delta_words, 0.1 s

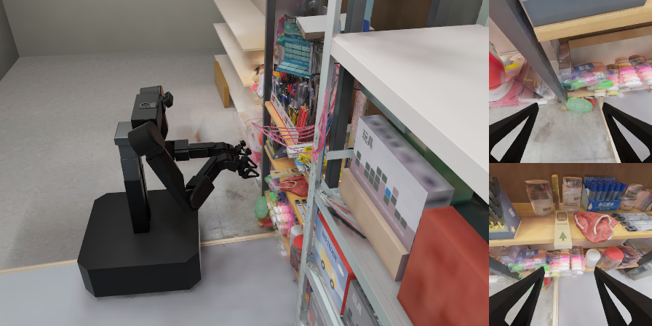R 60 1290 1817, 90 43 8, 10 -3 -99, 76. L 16 1403 2088, 83 54 16, 12 12 -99, 99. Base. Camera 1341, 0 56 83, 100 0 0

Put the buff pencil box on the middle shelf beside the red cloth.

done
